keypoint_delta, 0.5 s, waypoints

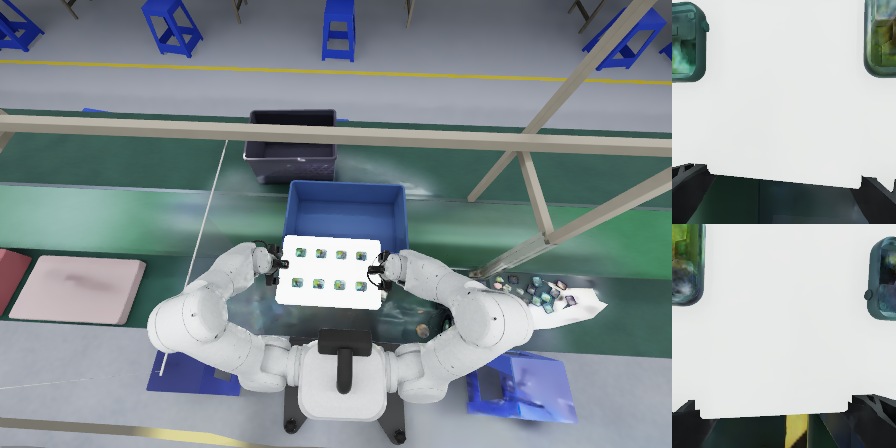R 173 1054 281, -17 97 19, 4 -19 98, 78. L -220 1051 306, 20 96 18, -5 19 -98, 78. Camera 1267, 0 91 42, 100 0 0

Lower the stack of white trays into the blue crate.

R510497575489500499488496507 L534499574508500494512497502
